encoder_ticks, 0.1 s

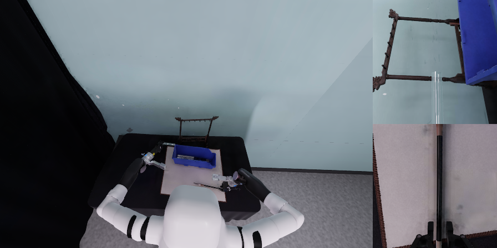R joints 56 63 -82 -100 20 32 49, 362 -229 29, 4 30 -95, 99 -12 0, 18. L joints -28 53 41 -77 32 -16 9, 604 263 207, 86 -50 -8, -9 0 -100, 18. Camera -97 33 1262, 66 4 -75, 9 -100 2
2683,2767,1121,913,2270,2410,2609,18,1729,2651,2511,1175,2414,1864,2155,18

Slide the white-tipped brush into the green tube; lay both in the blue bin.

2672,2754,1116,924,2269,2405,2597,19,1729,2651,2511,1175,2414,1864,2155,0
